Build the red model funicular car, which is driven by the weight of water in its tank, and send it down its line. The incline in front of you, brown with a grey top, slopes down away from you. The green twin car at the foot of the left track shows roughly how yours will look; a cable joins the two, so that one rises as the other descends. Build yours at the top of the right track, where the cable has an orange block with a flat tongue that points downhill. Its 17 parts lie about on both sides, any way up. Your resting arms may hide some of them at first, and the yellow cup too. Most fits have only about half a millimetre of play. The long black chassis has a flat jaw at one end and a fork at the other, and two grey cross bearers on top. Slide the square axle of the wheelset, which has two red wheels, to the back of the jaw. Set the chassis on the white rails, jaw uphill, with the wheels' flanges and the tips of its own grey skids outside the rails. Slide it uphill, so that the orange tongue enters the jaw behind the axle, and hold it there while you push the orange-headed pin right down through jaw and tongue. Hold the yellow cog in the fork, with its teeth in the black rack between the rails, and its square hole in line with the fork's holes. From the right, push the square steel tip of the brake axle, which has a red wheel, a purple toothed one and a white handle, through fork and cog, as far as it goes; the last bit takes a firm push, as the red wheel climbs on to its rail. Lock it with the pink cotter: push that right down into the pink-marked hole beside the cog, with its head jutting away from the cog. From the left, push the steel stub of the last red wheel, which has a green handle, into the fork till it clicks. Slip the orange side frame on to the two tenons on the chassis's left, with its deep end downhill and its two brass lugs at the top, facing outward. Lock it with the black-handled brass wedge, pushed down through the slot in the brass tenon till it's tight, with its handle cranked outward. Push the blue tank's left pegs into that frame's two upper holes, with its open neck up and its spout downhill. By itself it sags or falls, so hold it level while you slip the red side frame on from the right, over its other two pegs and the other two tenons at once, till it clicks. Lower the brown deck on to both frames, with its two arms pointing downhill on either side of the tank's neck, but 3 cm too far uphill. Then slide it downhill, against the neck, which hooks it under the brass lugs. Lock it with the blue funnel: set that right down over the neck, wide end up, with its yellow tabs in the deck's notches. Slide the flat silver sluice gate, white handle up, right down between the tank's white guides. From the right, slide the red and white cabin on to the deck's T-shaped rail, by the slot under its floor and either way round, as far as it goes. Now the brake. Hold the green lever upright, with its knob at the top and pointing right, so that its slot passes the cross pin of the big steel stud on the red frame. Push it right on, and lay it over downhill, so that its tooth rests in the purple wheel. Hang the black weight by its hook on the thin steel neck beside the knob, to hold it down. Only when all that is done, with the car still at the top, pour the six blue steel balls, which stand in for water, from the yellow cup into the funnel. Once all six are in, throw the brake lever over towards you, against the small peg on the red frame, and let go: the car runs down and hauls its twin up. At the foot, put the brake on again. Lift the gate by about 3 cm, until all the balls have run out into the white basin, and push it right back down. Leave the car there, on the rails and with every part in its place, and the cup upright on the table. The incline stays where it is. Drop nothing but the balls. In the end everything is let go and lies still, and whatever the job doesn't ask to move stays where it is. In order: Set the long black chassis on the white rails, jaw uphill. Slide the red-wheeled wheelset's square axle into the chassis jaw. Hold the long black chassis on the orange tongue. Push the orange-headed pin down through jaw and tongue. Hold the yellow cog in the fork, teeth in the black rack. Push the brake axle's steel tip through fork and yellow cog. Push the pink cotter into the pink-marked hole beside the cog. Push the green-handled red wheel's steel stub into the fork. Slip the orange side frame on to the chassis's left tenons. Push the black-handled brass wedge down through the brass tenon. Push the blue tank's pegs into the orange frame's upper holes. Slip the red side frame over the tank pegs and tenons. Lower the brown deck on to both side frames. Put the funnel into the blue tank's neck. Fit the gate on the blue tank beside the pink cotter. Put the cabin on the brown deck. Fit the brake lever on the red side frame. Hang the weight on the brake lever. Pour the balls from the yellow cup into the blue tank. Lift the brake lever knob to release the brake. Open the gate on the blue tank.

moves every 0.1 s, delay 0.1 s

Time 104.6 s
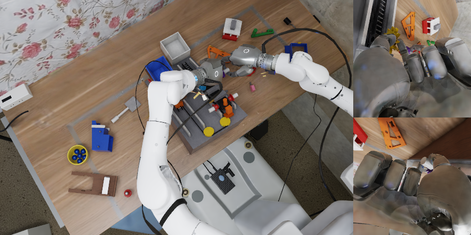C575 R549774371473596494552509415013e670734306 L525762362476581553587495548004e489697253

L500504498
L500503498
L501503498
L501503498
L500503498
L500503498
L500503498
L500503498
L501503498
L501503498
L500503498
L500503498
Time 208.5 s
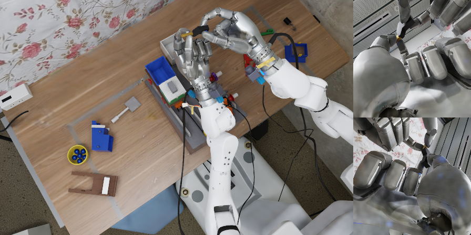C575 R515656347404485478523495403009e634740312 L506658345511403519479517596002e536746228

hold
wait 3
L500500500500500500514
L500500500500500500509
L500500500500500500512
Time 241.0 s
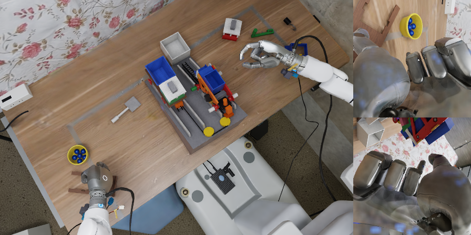C575 R558738366413527459543500410012e683729299 L415782262427568506507498600091e494706167

L472516493499502507500
L478513495499502505500
L486508498500502503500
L491504500500501502500
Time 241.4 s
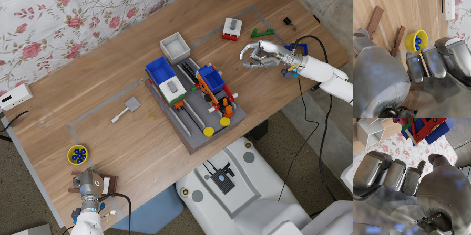C575 R558738366413527459543500410012e683729299 L405788259422562507510500600091e492707171

L496501501
L499500502
L501499502
L501499502
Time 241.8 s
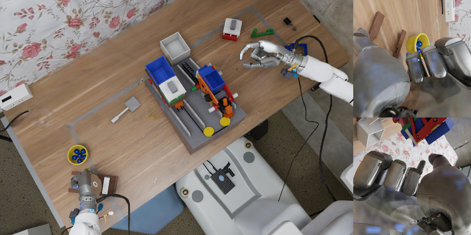C575 R558738366413527459543500410012e683729299 L404789259421562507510501600091e491707172

L501499502
L501499502
L501499502
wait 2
L496508503
L491517504501501501500
L489519502
L491514502
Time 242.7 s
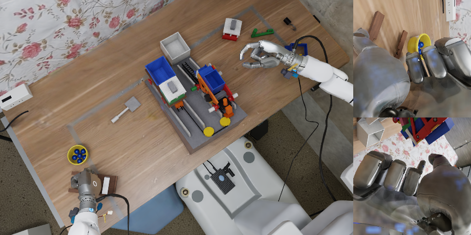C575 R558738366413527459543500410012e683729299 L402793260421561509511500599091e491709175

L492510502
L492510502
L495507501500499500494
L498503501500499500494
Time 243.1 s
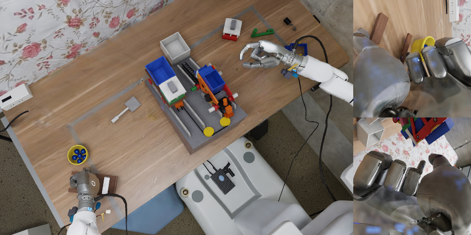C575 R558738366413527459543500410012e683729299 L400797260421561509511500599091e490712179

L500501500500500500489
L501502500500500500492
L500502499500500500460
L500501499499500500460
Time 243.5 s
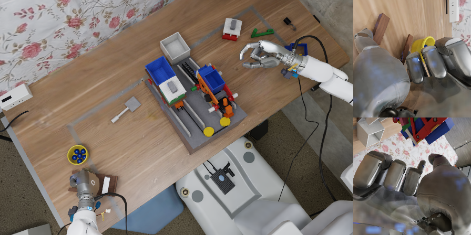C575 R558738366413527459543500410012e683729299 L400797261421561509511499599080e490713180

L500501499499500500460
L500501499500500500460
hold
L500493499
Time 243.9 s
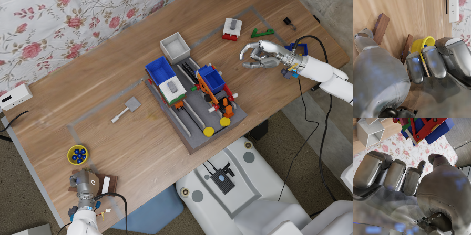C575 R558738366413527459543500410012e683729299 L399797261421561509511499599080e490712179

L500485499
L499471500
L498463501
L498475500
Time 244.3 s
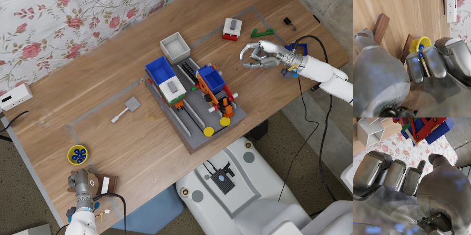C575 R558738366413527459543500410012e683729299 L400791260422562508510499599080e489710177

L499490500
hold
hold
L500498501
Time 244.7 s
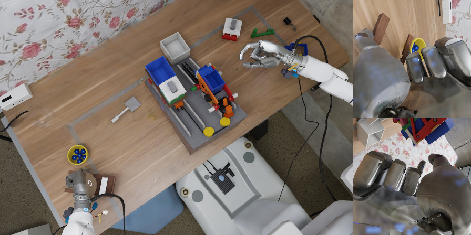C575 R558738366413527459543500410012e683729299 L400787260421561508511500599080e489707175

L500498501
L499498501
L499498501
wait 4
L501494501
L502488501
L505474503
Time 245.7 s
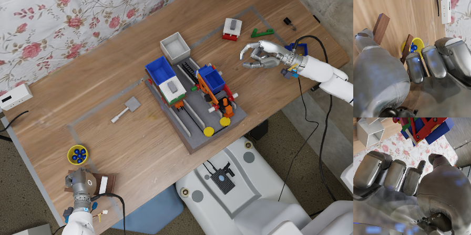C575 R558738366413527459543500410012e683729299 L400785261421561509510499599080e489705174

L509465504499501500490
L526464516499506500490
L541469525498510500490e505495489
L552476530498511499490e506503492
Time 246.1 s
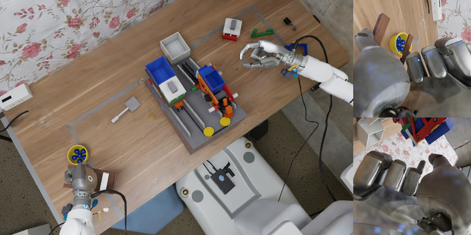C575 R558738366413527459543500410012e683729299 L406772266422561512515500599080e489699171

L552475533500510498490
L552475535500510499490
L552477534499510499490
L553478535499511499490
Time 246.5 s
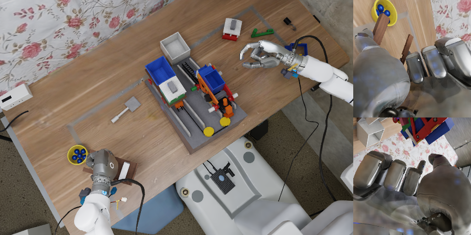C575 R558738366413527459543500410012e683729299 L427762279426563521528501596080e490699169

L551478535500511500490e495506511
L551479535500511500490e494510515
L554478538500511499490
L552476539500511499490
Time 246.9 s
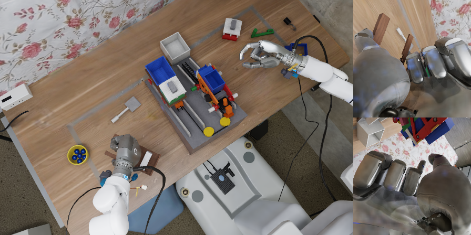C575 R558738366413527459543500410012e683729299 L451754294431565532543501590080e487700175

L551477538500511500490
L550477537500511500490e488511533
L552476538500511500490e489513538
L553473541502511499490
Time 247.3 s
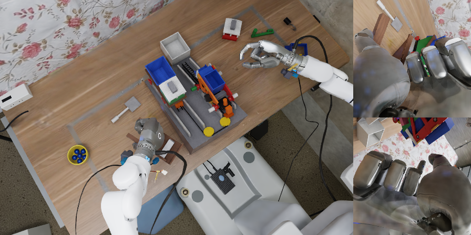C575 R558738366413527459543500410012e683729299 L471747307438567540555503583080e482702186

L553473541502511499490
L552476540501511500490
L554476540501512500490e490495551
L555476540500512499490e491490552
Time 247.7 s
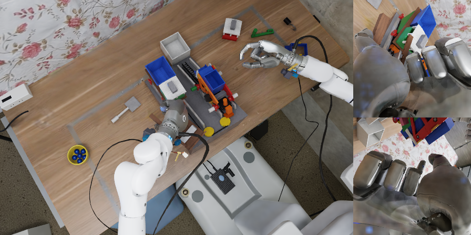C575 R558738366413527459543500410012e683729299 L493739321445568549567501574080e479704204

L552478539500511499490
L553480540500511500490
L555482539500511499490
L553486537500511499490e504484550
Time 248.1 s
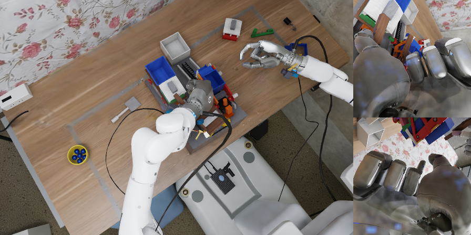C575 R558738366413527459543500410012e683729299 L510733334453569555576501565080e478702221

L550489534500510499490e505481545
L536500526500508500490
L528509520500506500490
L517519511499503500490
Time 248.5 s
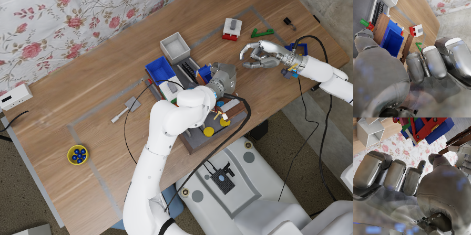C575 R558738366413527459543500410012e683729299 L528731347461569560583500555080e481699237

L513523505e502502503
L507519502e499499498
L503514500
L501505500
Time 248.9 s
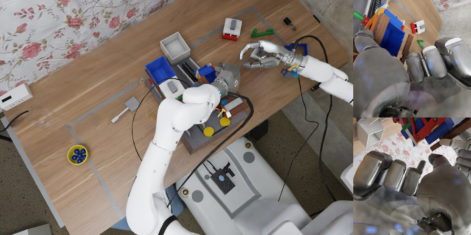C575 R558738366413527459543500410012e683729299 L531738349461570560584500554080e482700239

L501502500
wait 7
L502501500497501502490
L503502501495501505490
L503500502494501507490
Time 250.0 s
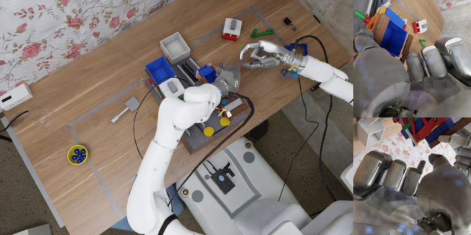C575 R558738366413527459543500410012e683729299 L532739348461571558584503553080e482699241

L503500503494501507490
L501500503497500505490e500481512
L500501502e497484504
L497502500
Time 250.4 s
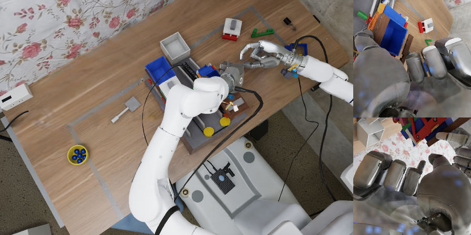C575 R558738366413527459543500410012e683729299 L533740349456571554584512553080e484694247

L499502499
L499501499
L498501499
L496501498e496492498
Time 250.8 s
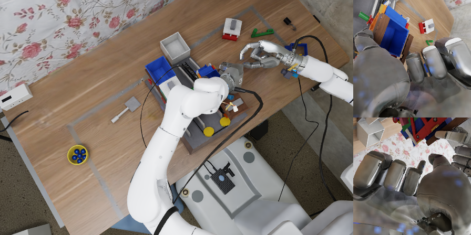C575 R558738366413527459543500410012e683729299 L533740349455571554584513553080e483692246

L496501497e495491497
L495500498500500499490
L497499498502500497490
L497501499503500495490
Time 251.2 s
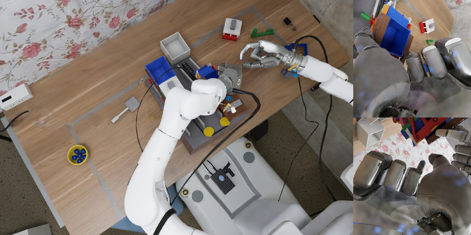C575 R558738366413527459543500410012e683729299 L532741348457572555584511552080e481691244

L498502498504500494490
L498503498503500495490
L498503498502500496490
L498503499501499497490
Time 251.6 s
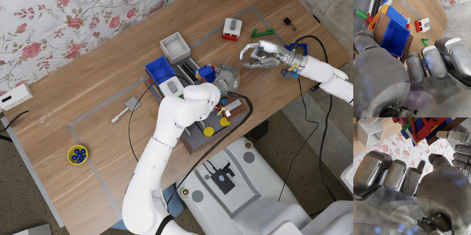C575 R558738366413527459543500410012e683729299 L531741348462572558585502552080e480694240

L498503499501499497490
L501503500
L502504501
L502502502
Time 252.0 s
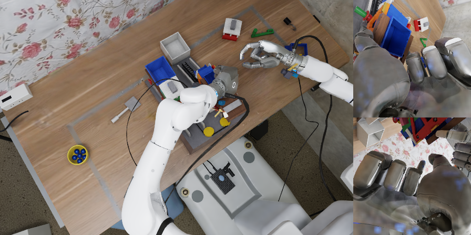C575 R558738366413527459543500410012e683729299 L531742348464572559585499553080e480695238

L502501501
hold
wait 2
L501501500499500503490
L502501501497500505490
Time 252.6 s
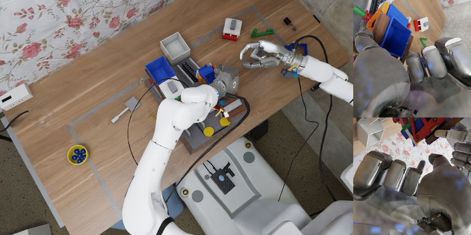C575 R558738366413527459543500410012e683729299 L532743349463572559585500553080e480695239

L503499501496501506490
L502498503497501506490
L502499502499501504490
L501502501
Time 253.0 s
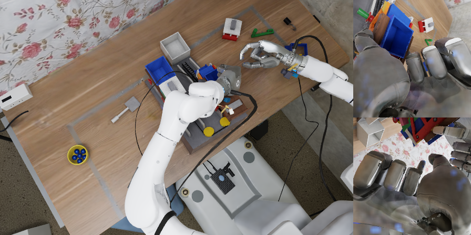C575 R558738366413527459543500410012e683729299 L533743349458572556585508552080e482693243

L500503500
L501504500
L501504499501500498490
L501504498502500495490
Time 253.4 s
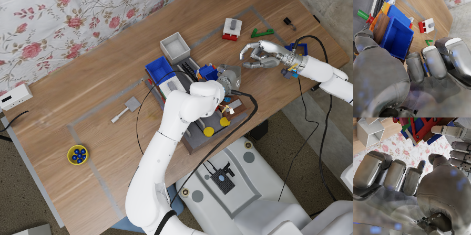C575 R558738366413527459543500410012e683729299 L532745350458571556585508552080e482694243

L499503497501500496490
L498503496
L498503496
L497503496
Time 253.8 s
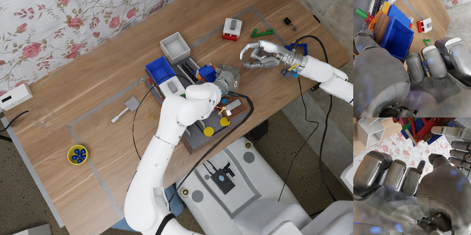C575 R558738366413527459543500410012e683729299 L532745349461572557585505553080e481695241

L498504497501500498490
L499506497503500495490
L499506498502500497490
L500506499
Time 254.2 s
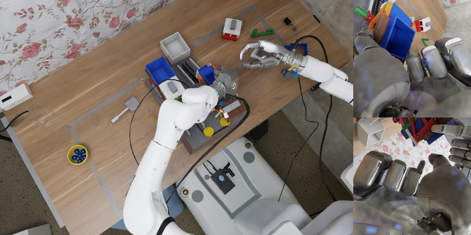C575 R558738366413527459543500410012e683729299 L532746349463572559585500552080e480696238

L501503500
L500503499
L500503499
L500503499
L500503499
L500503498
L500503498
L500502499
L500502499
L500502498
L500502499
L500502499
L500502499
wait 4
L499503501
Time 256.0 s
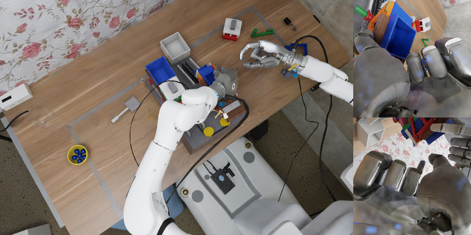C575 R558738366413527459543500410012e683729299 L532746349463571560585500553080e480697238

L498504504
L498504505
L499503504
L499501503499500501490
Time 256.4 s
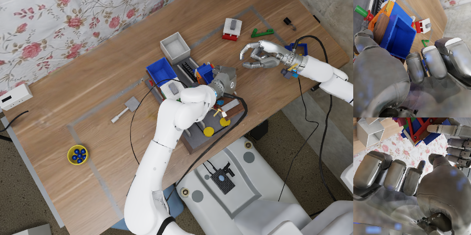C575 R558738366413527459543500410012e683729299 L530748351463571559585500553080e481697239

L499501503
L499500504500500498490
L498500504502500496490
L498499504501500499490
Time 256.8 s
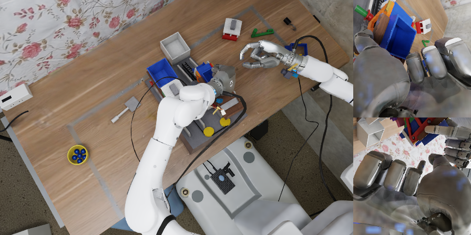C575 R558738366413527459543500410012e683729299 L530748352464572559585500553080e481697240

L498498504499500502490
L498497506
L496496508
L496495508
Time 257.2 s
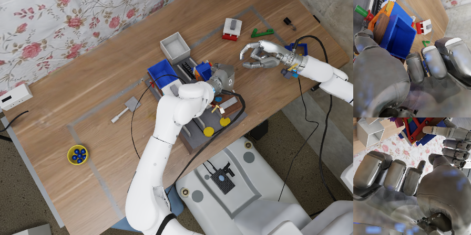C575 R558738366413527459543500410012e683729299 L529749353463572559585501552080e482696241

L495494508
L494493509
L494492509502499499490
L495492508
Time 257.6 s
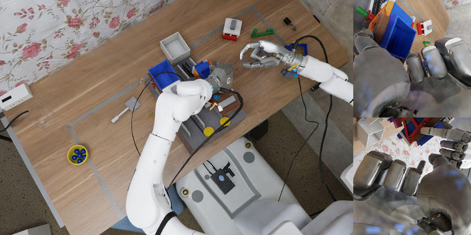C575 R558738366413527459543500410012e683729299 L528749355464573558585501552080e482696243

L496492507
L497492506
L497492505
L497492505
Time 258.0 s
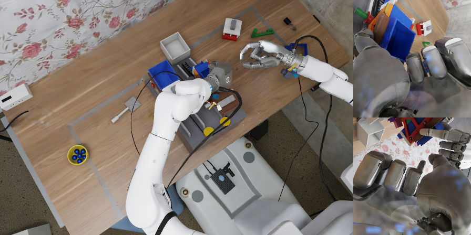C575 R558738366413527459543500410012e683729299 L528749355464573558585501552080e482696243

L497492505
L498493504
L499495503
L499497502
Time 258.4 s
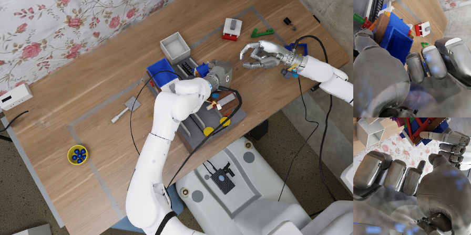C575 R558738366413527459543500410012e683729299 L527748356464572559585500553080e482695243

hold
hold
hold
hold
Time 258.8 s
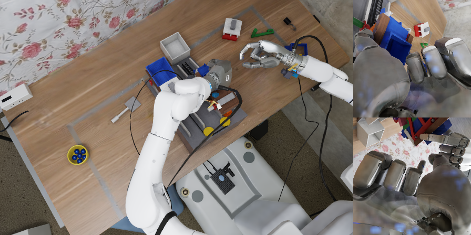C575 R558738366413527459543500410012e683729299 L527747356463572559585500553080e482695243

R505503502500501499500
R510506504500502498500
R523513510501504496500
R532518514501505495500 L501500500
R544526521501507492513
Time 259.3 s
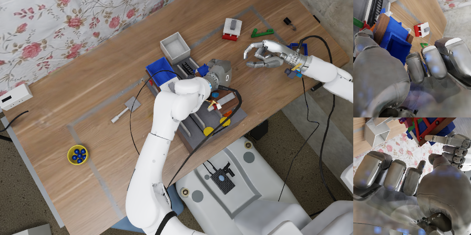C575 R563741368412530462540500408012e686727298 L527747356463572559585500553080e482695243

R552531524502508491513
R556533525502509490524 L501501500500500500514
R557534525501510490519
R557532525502509490526 L502497497500501500516
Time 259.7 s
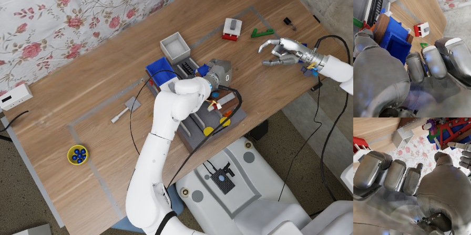C575 R585754378413543474528498404040e692722294 L527747356463572559585500553086e482695243

R557532525502509490519 L504495494500501500507
R556532526502509490522 L509484486
R556532525501509490514e502501495 L512474480
R557531525501509491509e500503497 L505477487500500500500
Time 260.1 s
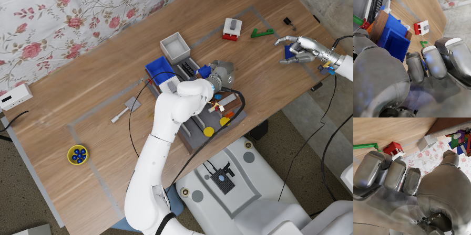C575 R604765387417554484518498402067e695720292 L530743353464572559585500553092e481694241

R557530525502509491500 L494484496501498500500
R553529524502509491500 L481479500500495500500
R549526524502508492500 L475472500500494500500
R541522521502507494500 L463466501501491500500
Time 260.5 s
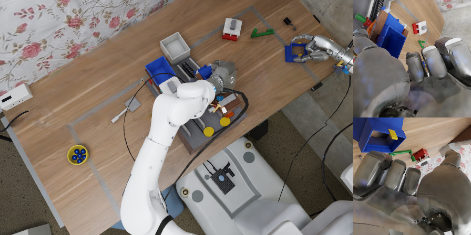C575 R625777396424564494506499400073e694721292 L527736350462573557583500556092e479692239

R536519519501506494500 L456466500500489500500
R527516513501505495500 L455477498500488500500
R522512511501504496500 L459487497501489499500
R514508507 L467497495500492499500
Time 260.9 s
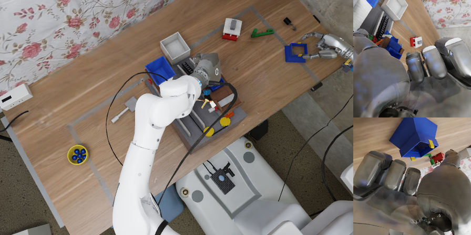C575 R640785403429571502498501400073e692721295 L510725349454573551573498568092e476686235

R509505505 L473501495500493499500
R503502502 L483501497500495499500
L488501497500497500500
L496500498
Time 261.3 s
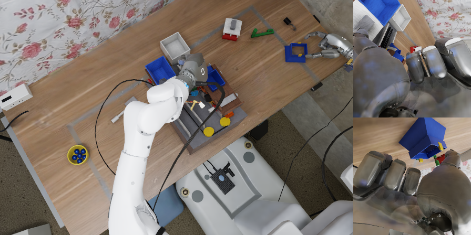C575 R642786404429571503497501400073e691722297 L502725348452574547568498573092e475686231

L498500499
hold
hold
R495510501
R491520501
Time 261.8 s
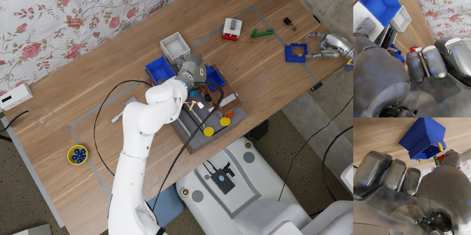C575 R642787404430571503497501400073e690723297 L502725348451574547568498573092e475686230

R490520501
R492516502
R493512503
R493512502
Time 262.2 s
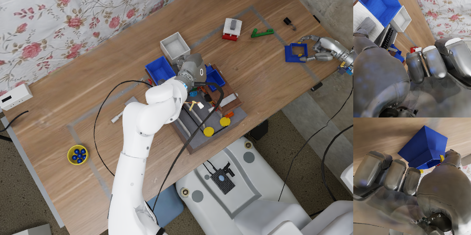C575 R638794404430571502498501400073e685726301 L502725348451574547568498573092e475686230

R495506501499500501490
R498501502499500501490
R499499502500501501485
R499499502500501501490
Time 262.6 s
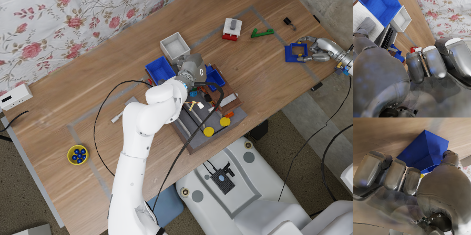C575 R637796405429571502498500400059e682727303 L502725348451574547568498573092e475686230

R499500500500500501460
R500500500500500501460
R500500500500500500460
hold
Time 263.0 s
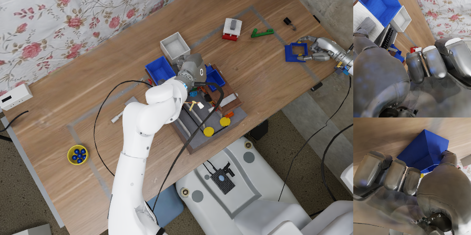C575 R637795405429571502498500400058e682727303 L502725348451574547568498573092e475686230

hold
R501492500
R500484500
R500473499
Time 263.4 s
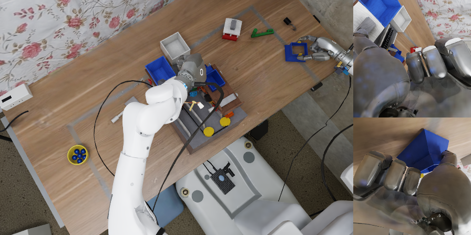C575 R637793405429570502497500400058e685726301 L502725348451574547568498573092e475686230

R500466498
R500478498
R500493497
R501502497
